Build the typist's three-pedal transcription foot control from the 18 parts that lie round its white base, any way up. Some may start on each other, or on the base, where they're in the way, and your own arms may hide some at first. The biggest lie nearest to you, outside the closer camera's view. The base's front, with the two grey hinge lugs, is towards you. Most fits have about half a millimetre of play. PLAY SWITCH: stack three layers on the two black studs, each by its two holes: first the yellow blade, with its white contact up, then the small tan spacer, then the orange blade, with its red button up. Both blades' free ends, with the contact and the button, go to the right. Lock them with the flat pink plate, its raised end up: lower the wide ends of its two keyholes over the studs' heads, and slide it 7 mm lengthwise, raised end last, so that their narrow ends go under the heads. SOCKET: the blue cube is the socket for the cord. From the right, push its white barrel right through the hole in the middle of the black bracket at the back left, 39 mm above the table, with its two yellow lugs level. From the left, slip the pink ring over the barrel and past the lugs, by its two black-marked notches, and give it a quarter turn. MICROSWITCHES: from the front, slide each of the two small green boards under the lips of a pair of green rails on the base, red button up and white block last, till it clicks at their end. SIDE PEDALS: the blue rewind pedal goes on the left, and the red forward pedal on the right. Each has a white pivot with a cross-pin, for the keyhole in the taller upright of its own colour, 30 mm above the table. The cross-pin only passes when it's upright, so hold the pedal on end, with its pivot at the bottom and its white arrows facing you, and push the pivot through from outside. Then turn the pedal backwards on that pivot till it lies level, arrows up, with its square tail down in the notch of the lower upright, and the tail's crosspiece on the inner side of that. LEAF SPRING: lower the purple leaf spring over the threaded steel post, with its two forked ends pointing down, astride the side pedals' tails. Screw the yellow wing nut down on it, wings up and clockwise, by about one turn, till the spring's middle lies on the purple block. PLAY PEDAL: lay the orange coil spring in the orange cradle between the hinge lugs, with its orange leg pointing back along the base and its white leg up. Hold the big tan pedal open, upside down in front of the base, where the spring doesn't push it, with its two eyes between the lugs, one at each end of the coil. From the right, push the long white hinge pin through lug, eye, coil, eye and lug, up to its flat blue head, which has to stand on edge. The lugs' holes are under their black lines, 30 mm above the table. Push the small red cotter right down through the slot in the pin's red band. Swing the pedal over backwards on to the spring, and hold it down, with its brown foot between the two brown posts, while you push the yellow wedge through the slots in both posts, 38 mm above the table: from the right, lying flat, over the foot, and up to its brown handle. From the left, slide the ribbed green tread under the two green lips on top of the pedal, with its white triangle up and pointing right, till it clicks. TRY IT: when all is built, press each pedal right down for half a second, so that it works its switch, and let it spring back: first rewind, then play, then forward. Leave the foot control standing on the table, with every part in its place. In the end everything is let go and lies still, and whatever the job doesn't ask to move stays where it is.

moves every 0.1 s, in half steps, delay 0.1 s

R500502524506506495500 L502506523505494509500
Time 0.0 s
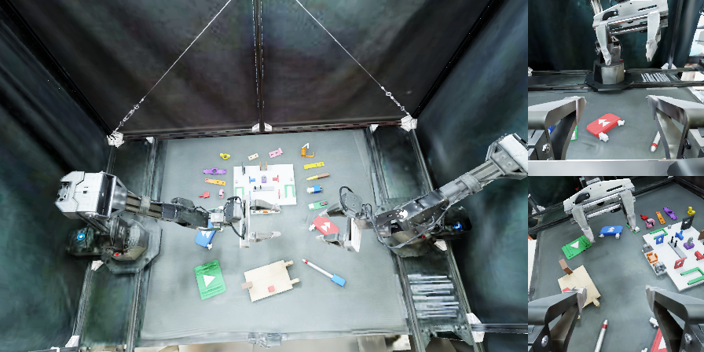C564 R532708307416554511475480405065 L506712313600504499501499600065

R500504548513514488500 L500514545509490516500
R503502570517520483500 L498514569513486523500
R506496575517524480500 L497502586516482524500
R504492555511518485500 L498494566513486518500
R508494551509516484500 L494492565512486516500
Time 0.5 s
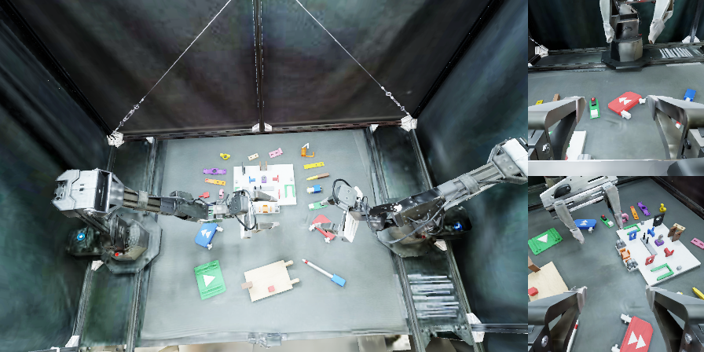C564 R533711319426562526463495407065 L505718324598521508494492599065

R512494556510516478500 L488494570513486521500
R510494547508514482500 L488490564510488518500
R514494546505514479500 L482490567509488519500
R520496546506512476500 L476488569512488522500
R518496541504512480500 L480486561510490518500
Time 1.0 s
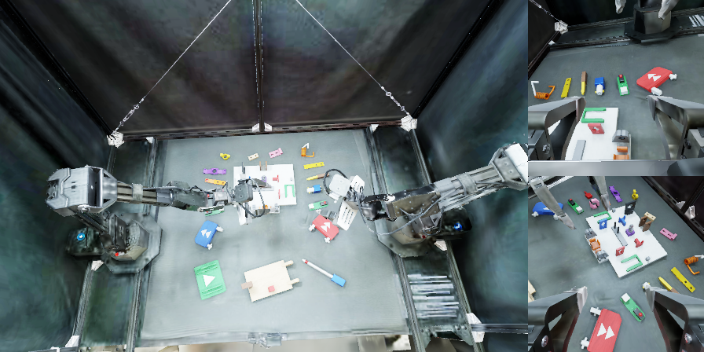C564 R537713330440571538455509411065 L501722337591537518488482598065

R522494537501510477500 L474486561507490520500
R526494535500508473500 L465488563507490523500
R522494531498508477500 L468486558507490520500
R524494527496506477500 L463486557505490520500
R528496523493502474500 L456486558504490523500
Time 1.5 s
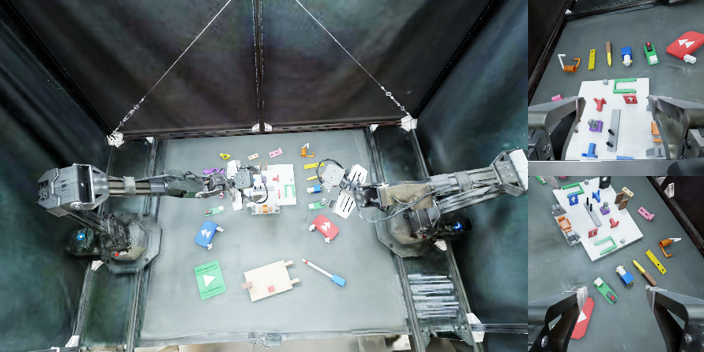C564 R543714338459581542453521414065 L493724349580554526486474596065

R523494520493504480500 L459482553505492520500
R523494517490504480500 L453480553504492523500
R526494511487498477500 L446480551504492526500
R522492510487498479500 L451480547503492521500
R521490508486498481500 L445478544502494523500
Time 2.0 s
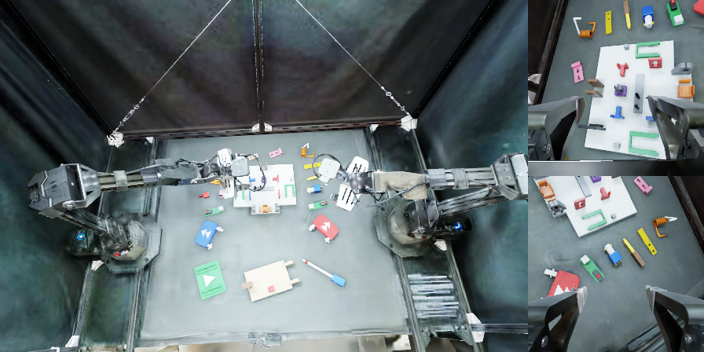C564 R550715342476590536458525412065 L481726360565569531486470594065

R521490503483496481500 L437478540500496524500
R517488501483496483500 L441476536499496520500
R517488498481494485500 L437474532497494521500
R514486495478492487500 L432470529496494522500
R514486495479492489500 L433472527496496522500
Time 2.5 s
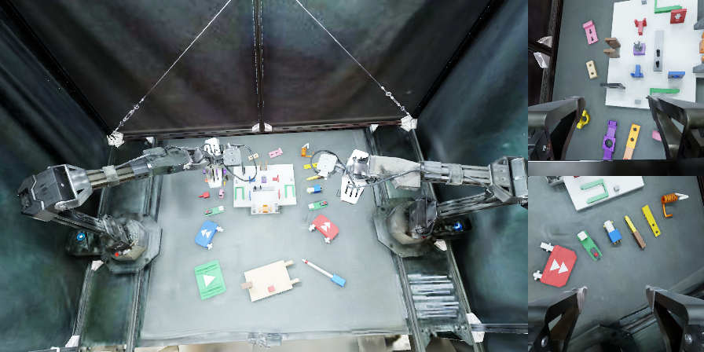C564 R556715343490597524467519408065 L466725367548582532490469595065

R510486493478492490500 L431470522493496522500
R508488491476490492500 L427470517490496522500
R508490491476488494500 L428468513492498521500
R505502493482492498500 L426466510490498519500
R500514494484494501500 L425464503489498521500
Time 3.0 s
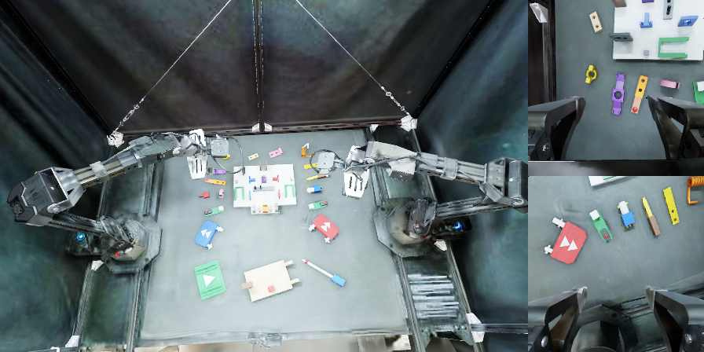C564 R559715342498600507476507403065 L449722370530592526493475596065

R499522493487494501500 L423464501489498521500
R499526496493496501500 L425462494486498520500
R499524496 L427460490485498519500
R499522496 L427460487485500516500
R499514496 L427462482484500515500
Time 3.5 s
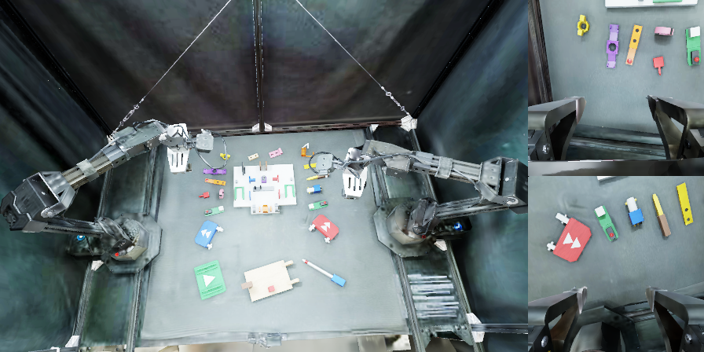C564 R559720342498600501479501402065 L431717368512598515496485599065

R499506496 L433466479484500515500
L443472481485500513500
R499500496 L457476485488500508500
R499498496 L471492491493500504500
R499498496 L481504493494500503500
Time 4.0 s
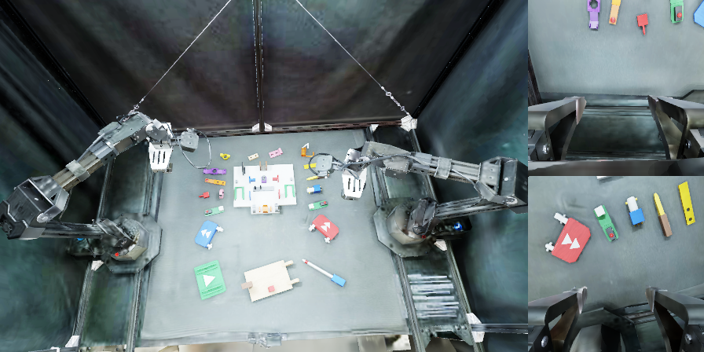C564 R559721342498600501479501402065 L418712364501600504497496600065

R499500496 L486514494
R499498496 L488514492496502501500
R499498496 L492510497
R499498496 L496510498
R499500496 L499512499
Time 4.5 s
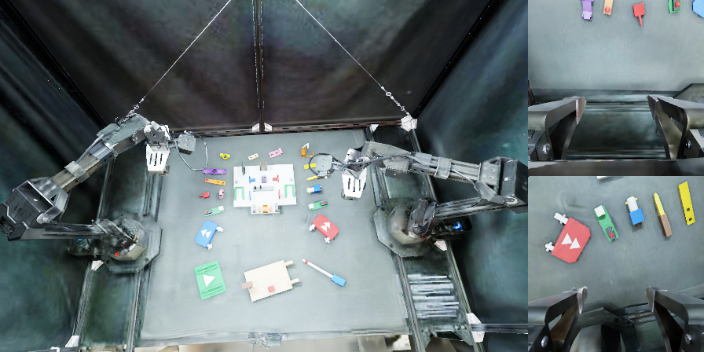C564 R559721342498600501479501402065 L415715362500600501497499600065

L500512500
L500514500
R499498496 L499508499
R499500496
hold
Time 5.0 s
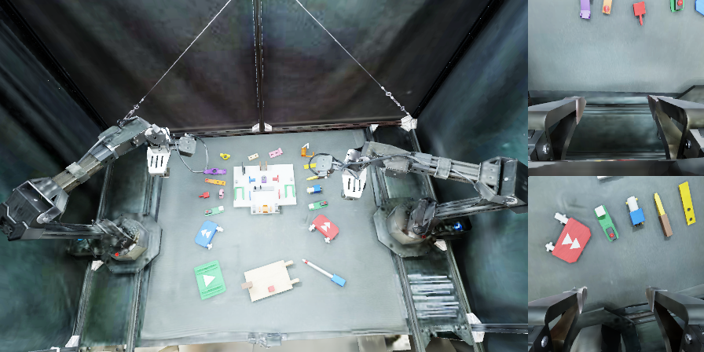C564 R559721342498600501479501402065 L414718362500600501497499600065

hold
hold
hold
R480510502499490501500
R461520505500480500500
R442532507500472500475
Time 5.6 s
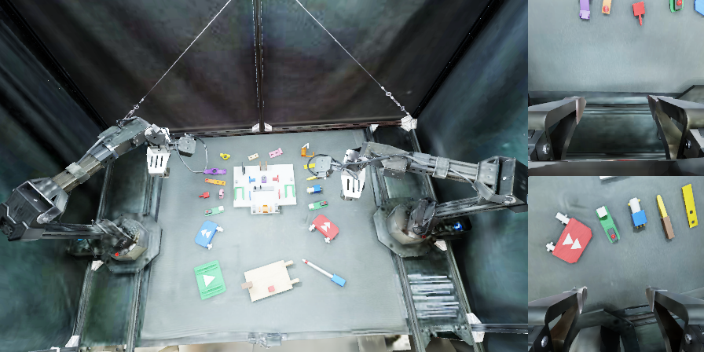C564 R558723342499600500482500402065 L414718362500600501497499600065

R427536509501466501475
R436528506500472503486
R437532505500474503500
R436538503500472503500
R438536502501474504500
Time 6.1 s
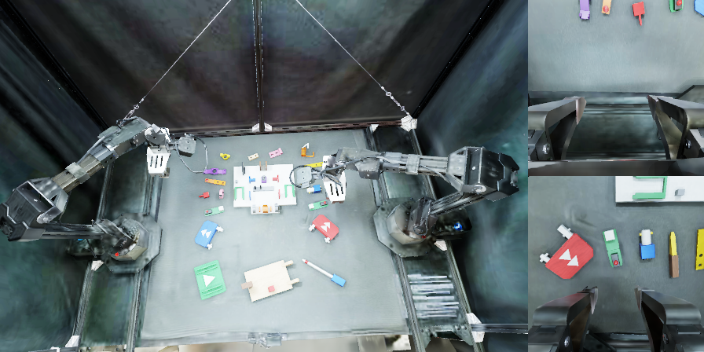C564 R546732343500600499505499400040 L414718362500600501497499600065

R445536498501476504500
R452534497501480504500
R459530496501484504500
R465522497501488504500
R475510499501492504500
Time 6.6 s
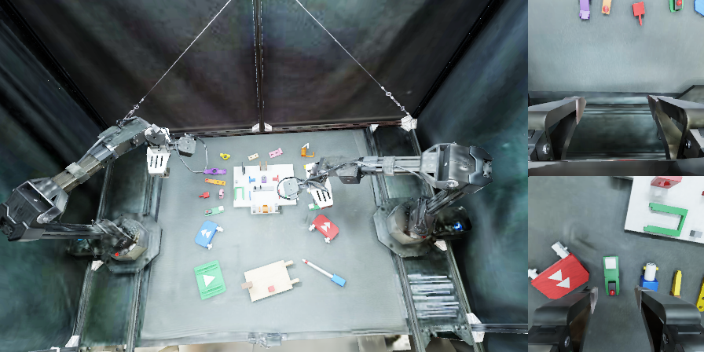C564 R537742342500600499521499402040 L414718362500600501497499600065

R482506498
R485506498
R485508495
R489510494
R493506495
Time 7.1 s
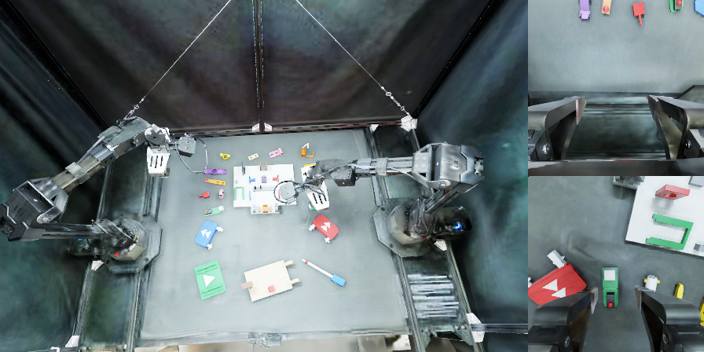C564 R535745342499600500524500403040 L414718362500600501497499600065

R496508496
R497510494
R498510491
R499506493
R500500494
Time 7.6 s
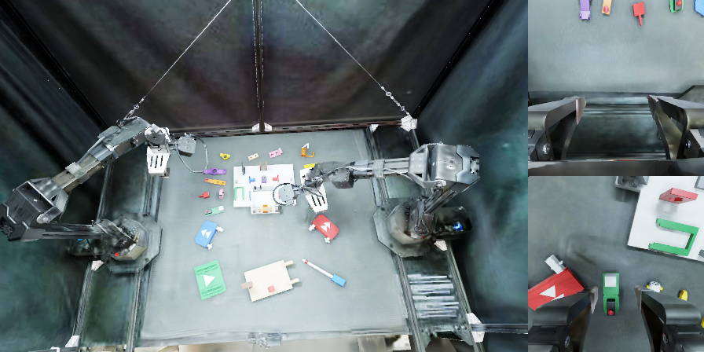C564 R534748341499600500524500403040 L414718362500600501497499600065

R500496497
R499496499
R499496499
R499496499
R499496499
R499496499
R499496499
R499496499
R499496499
R499496499
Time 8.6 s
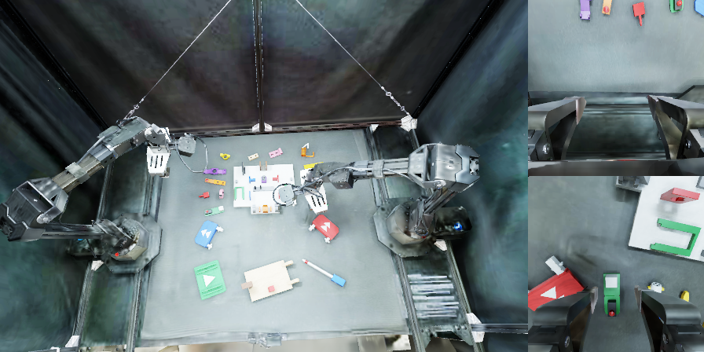C564 R534748341499600500524500403040 L415718362500600501497499600065

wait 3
R499496499
hold
R500502497501498499500
R503508495
R503512495500498497500
R503512495
R504514496
R504518496
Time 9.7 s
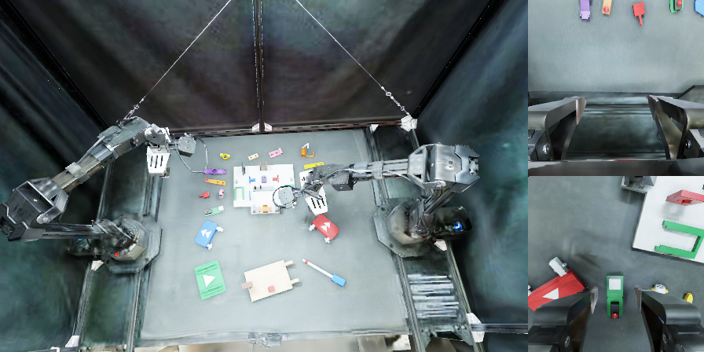C564 R534749340499600500525500403040 L415718362500600501497499600065

R504522496
R506524497
R504520499
R504520502
R503522500
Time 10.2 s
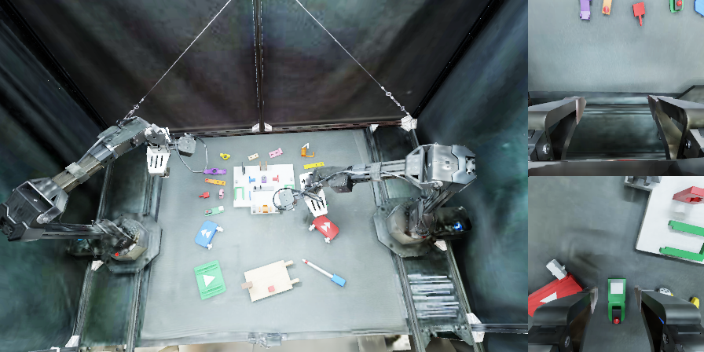C564 R534751339499600500525500403040 L415718362500600501497499600065

R503518500
R506516500
R504514499
R503514500
R504516499
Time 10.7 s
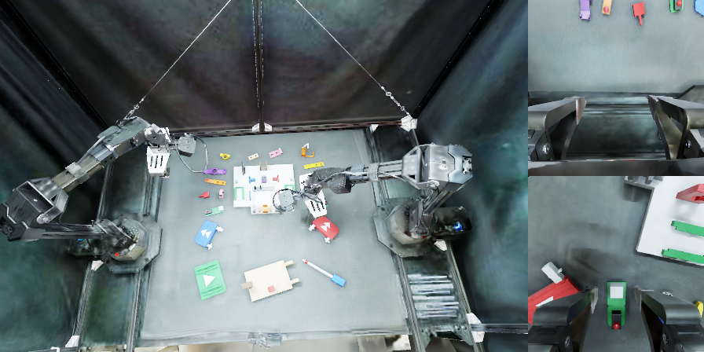C564 R534754339499600500525500403040 L415718362500600501497499600065

R504516499
R503516500
R504516499
R504516499
R504516499
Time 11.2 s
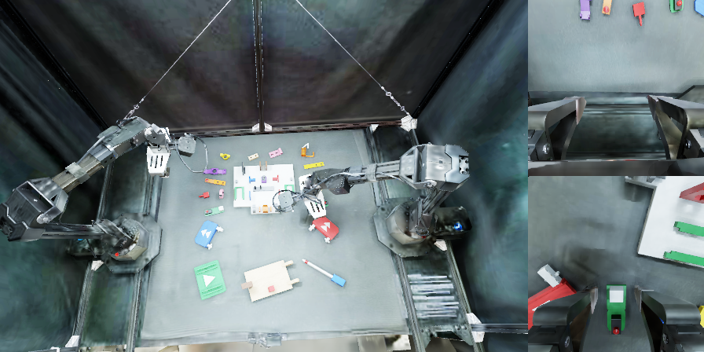C564 R534756339499600500525500403040 L415718362500600501497499600065

R506516500
R506516500
R506516500
R500500500500500500500
hold
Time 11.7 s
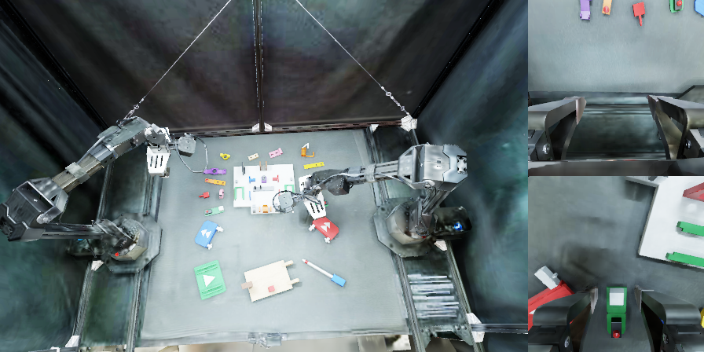C564 R534757339499600500525500403040 L415718362500600501497499600065

R500498500
hold
R503494503
R504488502
R503486503
R500490503
R501494504
R498494504
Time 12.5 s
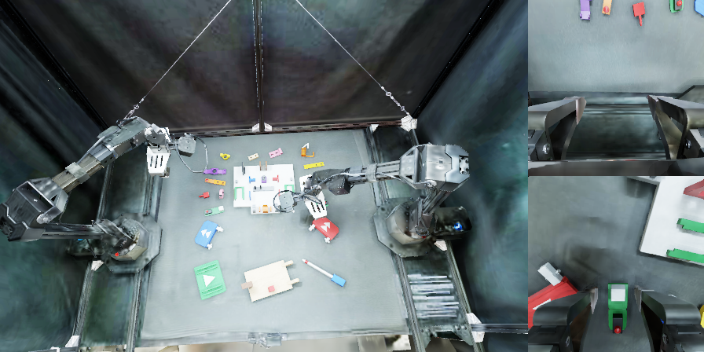C564 R535756339500600500525500403040 L415718362500600501497499600065

R498494504
R500496503
R498496504
R498496504
R498496504
R500496506
R498496504
R498494504
R498496504
R498496504
R498496504
R498496504
R498496504
R498494504
R500496503
R500498503
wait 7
R501500501500502500460
R501500501500502500460
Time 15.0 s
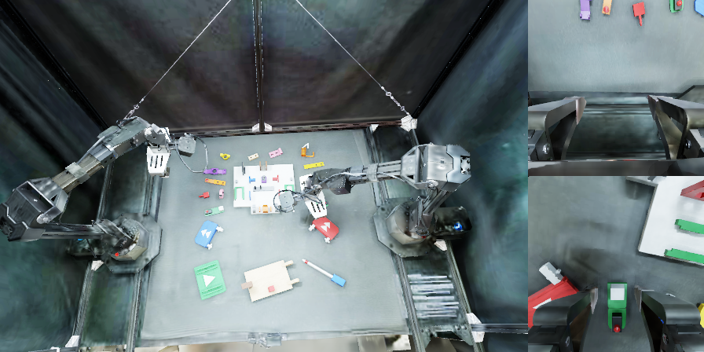C564 R534755339499600500525500403033 L415718362500600501497499600065

R500500500500502500475
R500500500500500500486
R500500500500500500486
R500500500500502500486
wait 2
R500496500
R500490500
R500482500
R500474500
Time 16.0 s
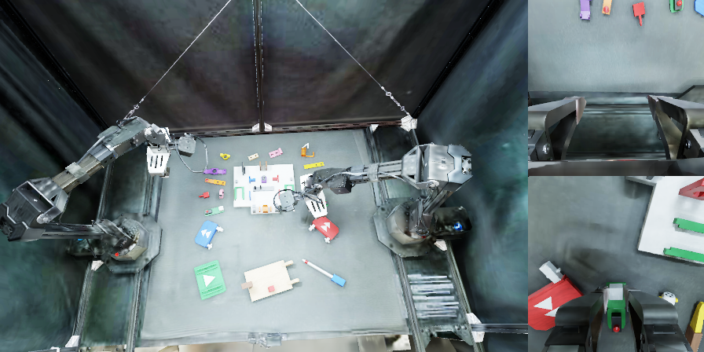C564 R535754339499600500524500403015 L415718362500600501497499600065

R497468500
R493464501
R491466502
R491468502
R491476502
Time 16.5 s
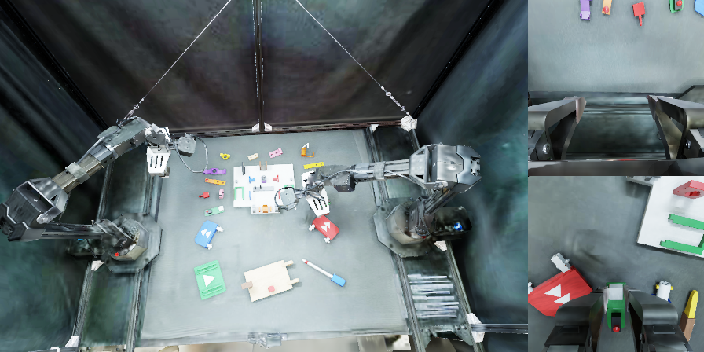C564 R536749339500600500525500403015 L415718362500600501497499600065

R491480502
R491488502
R491490502
R491494502
R491494502
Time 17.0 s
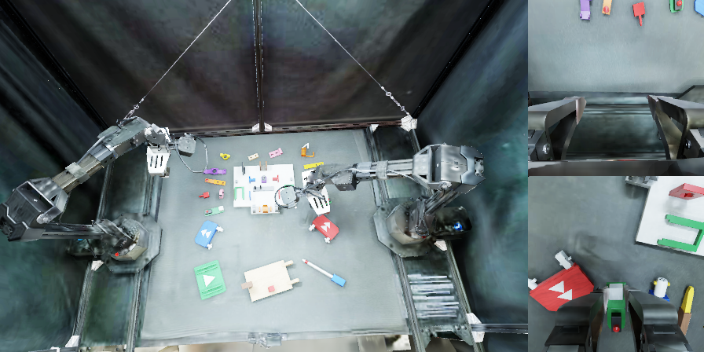C564 R536746339500600500524500403015 L415718362500600501497499600065

R491494502
R491494502
R491494502
R491494502
R491494502
R491494502
R496498501
R493498501
R496498501
R494496503
R493498501
R493498501
R496498501
R496496501
R496496501
R496498501
R494496503
R496498501
R496496501
R496498501
R496498501
R487494498500484500490 L520512504493504495500
R479492492499470501490 L539520508489510488500
R475492487499462501490 L560530513484514479460
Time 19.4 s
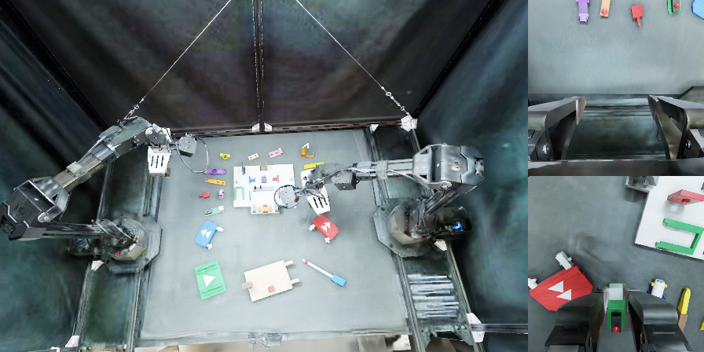C564 R534745339499600500531500405015 L417719362503600498500502600065

R474494483500460500490 L571534517483516475460
R481498485499472499490 L553526514487512482460
R484500485499472499490 L554526516487510479467
R482500486499468499490 L565530519487510474479
R482500486499472499490 L556526517488508478500
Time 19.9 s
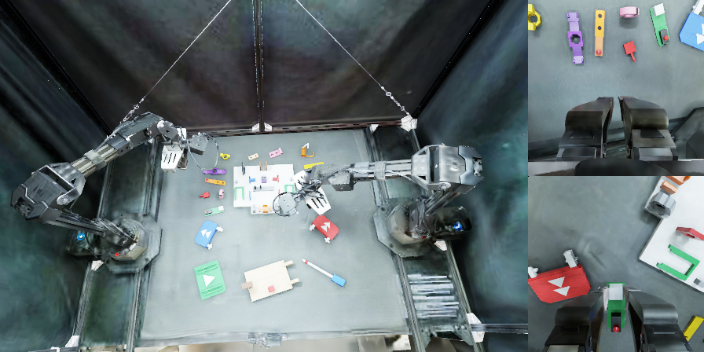C564 R531743337498600499552500414015 L429725365516598487511512599002

R483500483499472499490 L555526523490506477500
R481500482499468499490 L564530529489508472500
R485502484499472499490 L558528526490506474500
R484502482499472499490 L556528530493502474500
R483502483499470499490 L560532535493502471500
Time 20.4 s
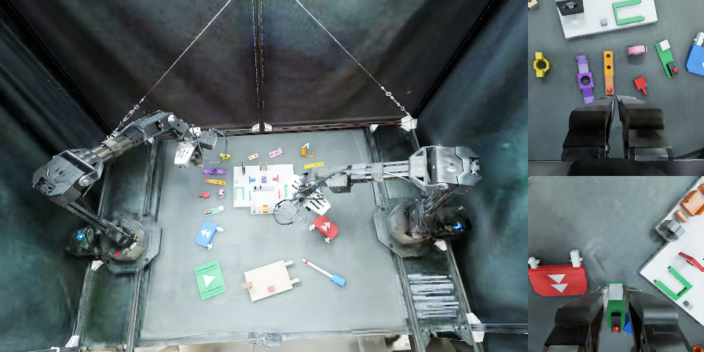C564 R528742335498600498569501427015 L441732369532592477520517596000

R483500483499472499490 L558530534494500473500
R484500482499472499490 L556532539494498473500
R484500482499470499490 L557536540497498473500
R484502482499470499490 L553538541497496473500
R483500481499466499490 L553544533498494477500
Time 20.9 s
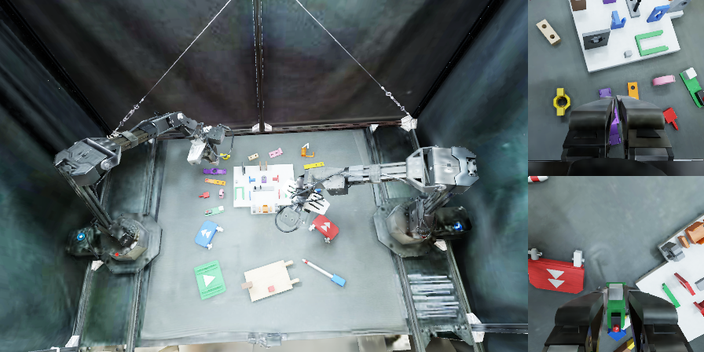C564 R525741333498600498583501444015 L453741377549583473525516596000

R479498479499462499490 L554548527500494482500
R479498476499458499490 L548542511501496489500
R477500475499458499490 L538532498502498493500
R479502473499458499490 L529522487
R480504475499458499490 L525516486
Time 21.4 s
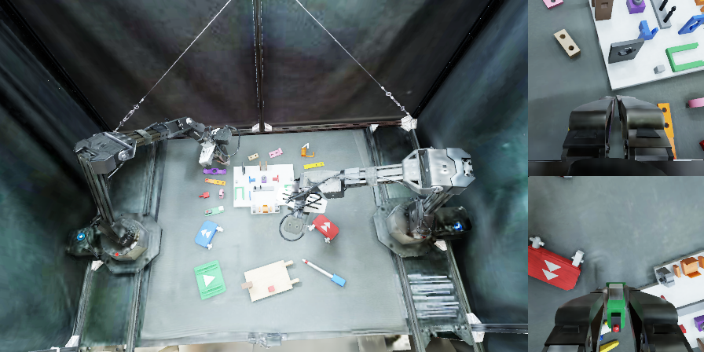C564 R521739329498600497596501470015 L461751381558578476522513597000

R480508475497456500490 L513508488
R480512475497456500490 L508504488
R484530482499470499490 L506500489
R489542488499482499490 L505500488
R493546493499488499490 L505500488
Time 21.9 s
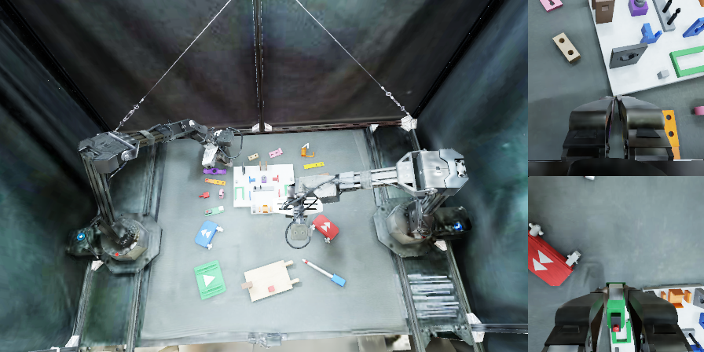C564 R518741326498600496600502499015 L463752381558578476522513597000

R499538496500492497490 L505500488
R504532502499496496490 L505500488
R508530506500496494490 L505500488
R508528509 L506500489
R508526512 L505500490
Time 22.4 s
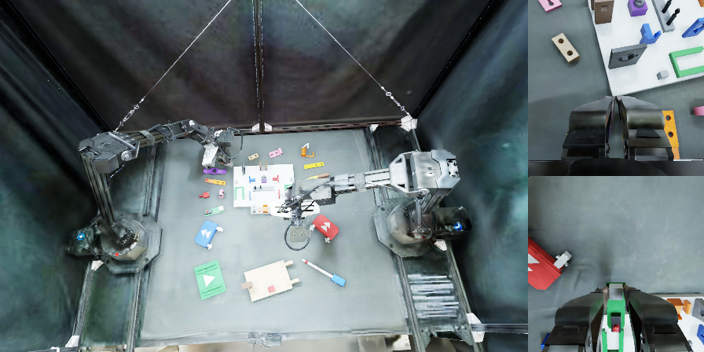C564 R516746326497600496600503503015 L463752380558578476523513597000

R507522510 L502500496
R508522509
R508522509
R509520510
R509518508
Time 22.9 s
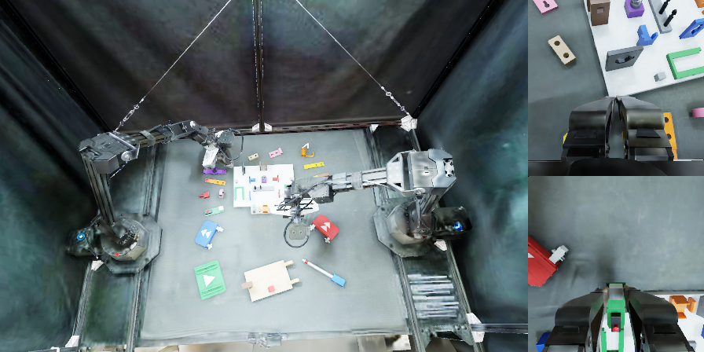C564 R516748329497600496600503503015 L464752380558577475523513596000

R508514503
R510514499
R509514498
R507512499
R507512499
R509512498
R507512499
R507512499
R507512499
R509512498
R509512498
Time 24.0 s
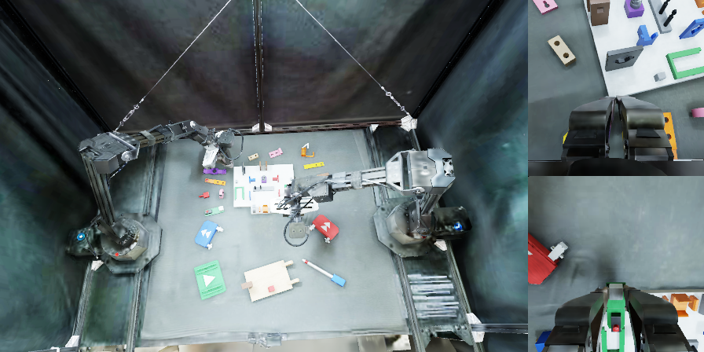C564 R516749330497600496600503503015 L464753380558577475523513596000

R507510499
R507510499
R506510497
R506510497
R506508497
R507508499
R504508499
R506508497
R506508497
R506508497
R504508499
R504508499
R504508499
R504506499 L507500496
R504508499 L512502492
R504506499 L515504492
R504506499 L516506494
R504506499 L513510496
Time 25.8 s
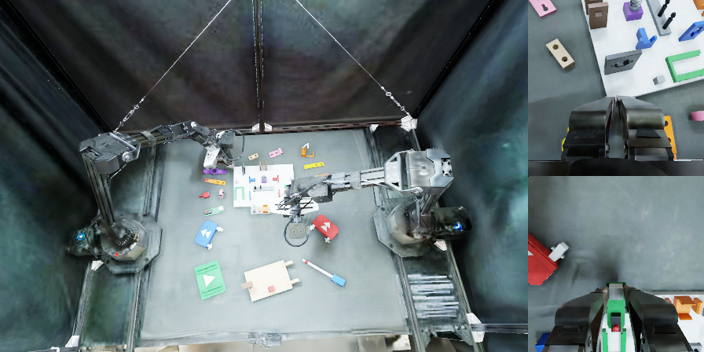C564 R516750330498600496600502503015 L465753379558577475524513596000

R506506497 L513510499
R506506497 L508510500
R503504497 L508508500
R503504497 L504508502
R503504497 L501510501
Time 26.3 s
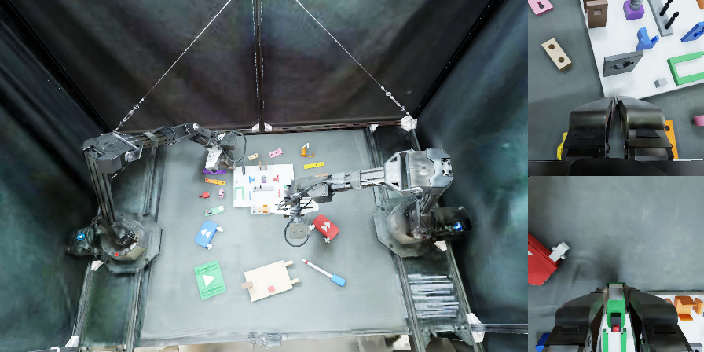C564 R516750330498600496600502503015 L466754378558577475523514596000

R503504497 L493516498499498501500
R503504497 L487520498
R503504497 L486520499
R503504497 L485522498
L479528497
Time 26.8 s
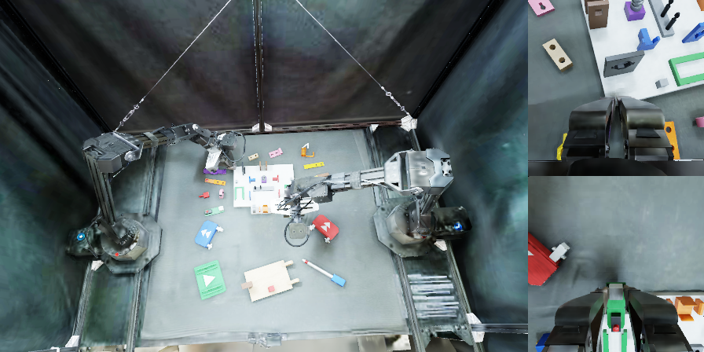C564 R517750330499600496600501503015 L466755378560576475523513596000

L478530496
L476536494498500507500
L475534496497500508500
L476534494497500508500
L480532496498500507500
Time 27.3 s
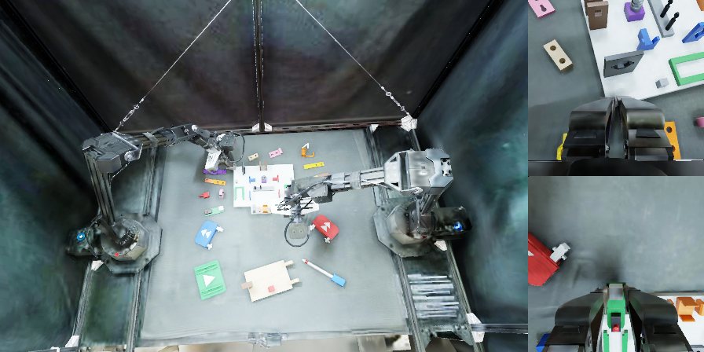C564 R517750330499600496600501503015 L466755378561576476523512597000

L483530496498502507500
L483530496498502507500
L485530495498502507500
L486530496498502507500
L485530495498502507500
L485530495498502507500
L485530495498502507500
L486530496498502507500
L485530495498502507500
L485530495498502507500
L485530495498502507500
R498502504499502501490 L485530495498502507500
R498504507 L485530495498502507500
R501504510 L485530495498502507500
R504506513 L485530495498502507500
R502504514 L485530495498502507500
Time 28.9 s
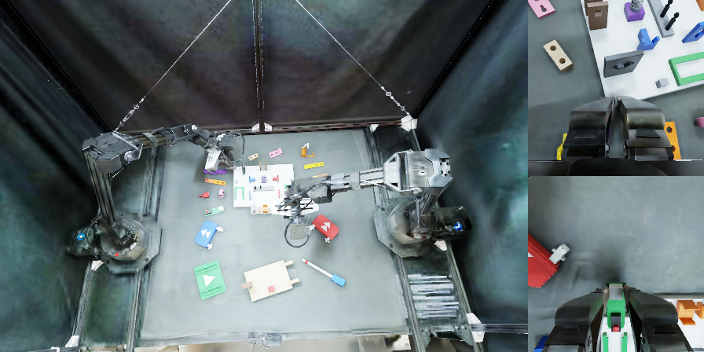C564 R517751329499600496600501504015 L466755378561576476523512597000

R499502514 L485530495498502507500
R496502514 L485530495498502507500
R498502515 L486530496498502507500
R495500518 L485530495498502507500
R493498519 L485530495498502507500
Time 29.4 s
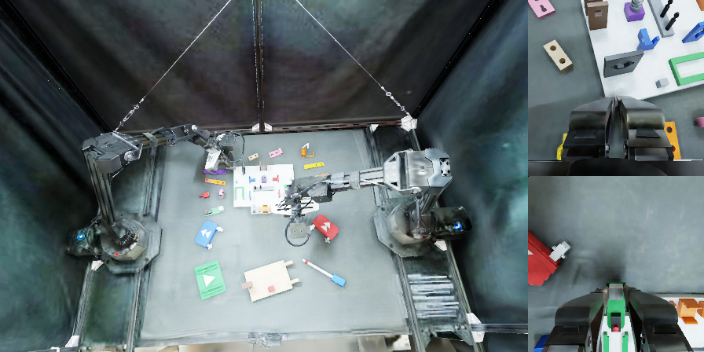C564 R517751330499600496600501504015 L466755378561576476523512597000

R492498524500504503490 L485530495498502507500
R490496522 L485530495498502507500
R490498525 L485530495498502507500
R491496526503504503490 L485530495498502507500
R494498524 L485530495498502507500
